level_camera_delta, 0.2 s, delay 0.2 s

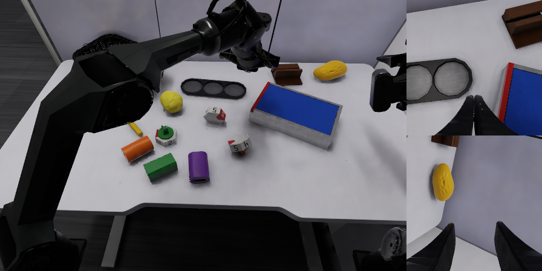R 404 325 460, -6 38 92, -25 -90 35, 36. L 121 389 559, 17 80 58, 96 0 -28, 0. Camera 536, -1 77 63, 100 1 0

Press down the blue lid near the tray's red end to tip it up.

R486533509498479495499 L542538492501504500500
